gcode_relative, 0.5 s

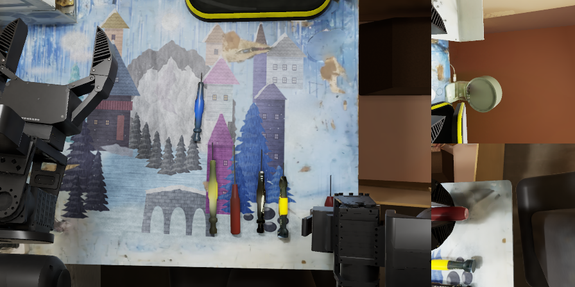R 181 -109 27, 0 0 -100, 9 100 0, 18. L 476 211 224, 95 -20 -26, -20 -98 1, 94. Camera 305 -17 853, 0 9 -100, -9 -99 -9

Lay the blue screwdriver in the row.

T1 G91 G1 X0.9 Y-0.8 Z-5.3 A0.3 B0.1 C-0.1 S32.9
